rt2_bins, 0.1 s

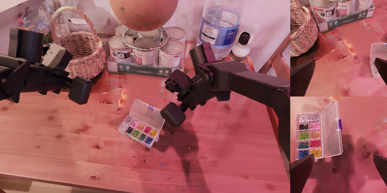R 406 -82 96, 24 48 -84, 87 -50 -4, 85. L 394 195 193, 70 -30 -64, -41 -91 -2, 86. Camera -34 -50 632, 66 8 -75, 12 -99 0

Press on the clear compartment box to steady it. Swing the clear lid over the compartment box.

0 128 128 128 128 128 128 2 121 112 109 128 128 111 0
